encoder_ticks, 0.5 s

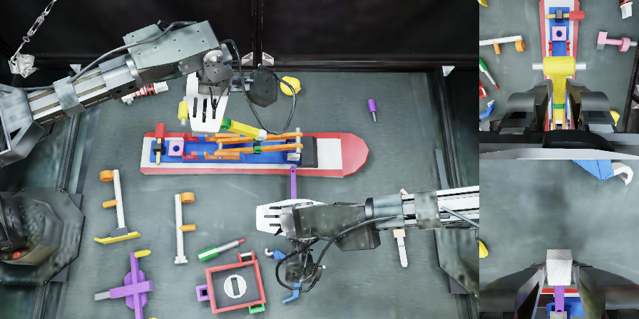R joints 0 14 18 -18 58 -80, 56 -80 49, 27 0 -96, 0 100 0, 23. L joints 26 18 -18 3 96 25, 197 99 196, 0 12 -99, 100 1 0, 15. Camera -127 -7 849, 35 5 -94, 3 -100 -4
2049,2208,2251,1849,2709,1142,23,2345,2256,1846,2080,3138,2336,15

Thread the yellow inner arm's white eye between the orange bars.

2046,2208,2251,1849,2710,1140,0,2344,2259,1843,2082,3144,2335,0
